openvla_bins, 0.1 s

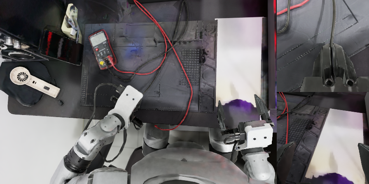R 258 25 553, -10 -92 37, 96 -18 -20, 84. L 1 27 683, 49 -44 75, 82 53 -21, 4. Camera 708, -20 -9 -98

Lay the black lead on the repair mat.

128 128 128 128 128 128 255 122 124 116 133 130 134 0
